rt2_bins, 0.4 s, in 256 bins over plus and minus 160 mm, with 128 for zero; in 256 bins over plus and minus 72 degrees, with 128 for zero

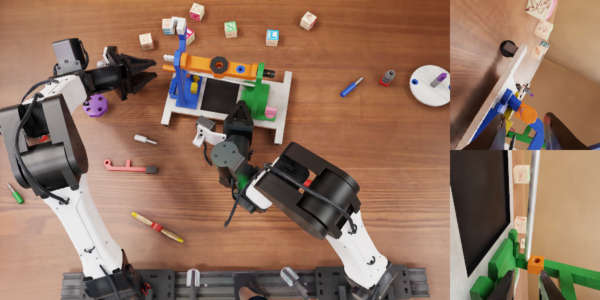R 399 -1 62, 98 -13 -15, 14 -3 99, 18. L 502 217 68, 42 -85 -31, 47 -9 88, 30. Camera 37 35 886, 30 0 -95, -1 -100 -1

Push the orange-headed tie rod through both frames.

0 166 138 125 135 156 133 208 128 128 128 128 128 128 174
